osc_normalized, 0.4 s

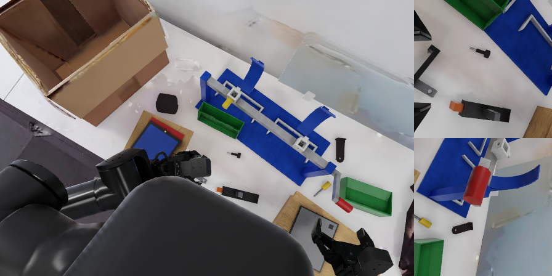R 260 -333 208, 78 23 -58, 27 -96 -2, 107. L 206 78 119, 31 -42 -85, -86 -51 -6, 74. Camera 159 20 966, 17 9 -98, 47 -88 0

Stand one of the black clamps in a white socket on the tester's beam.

[0.000, 0.000, 0.000, 0.000, 0.000, 0.000, -1.00, -0.062, -0.265, -0.097, 0.067, 0.080, -0.188, -0.25]
